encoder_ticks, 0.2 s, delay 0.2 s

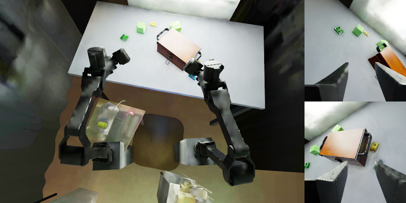R joints 6 70 57 -23 9 41, 374 -236 219, 81 -7 -58, -40 -80 -46, 39. L joints -8 87 69 -14 8 -34, 451 159 228, 81 -26 -52, 8 -84 54, 38. Camera 1 8 902, 30 -1 -95, -4 -100 0
2118,2840,2695,1786,2152,2513,39,1953,3035,2834,1888,2143,1657,38

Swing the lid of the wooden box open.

2161,2880,2578,2000,2227,2859,38,1905,3277,2919,2129,2258,1364,38
